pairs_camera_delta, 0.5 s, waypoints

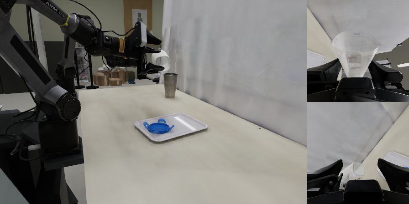R 19 -166 663, 89 5 46, 8 96 -27, 98. L 21 -184 836, 94 6 -32, -6 -93 -36, 69. Camera 323, 0 -96 -29

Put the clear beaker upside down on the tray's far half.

R: position x=-33 y=-25 z=+6 rotation rx=+9.1 ry=-1.4 rz=+7.4 grip=+1 | L: position x=+11 y=-2 z=-33 rotation rx=-18.9 ry=-3.5 rz=+3.2 grip=-7
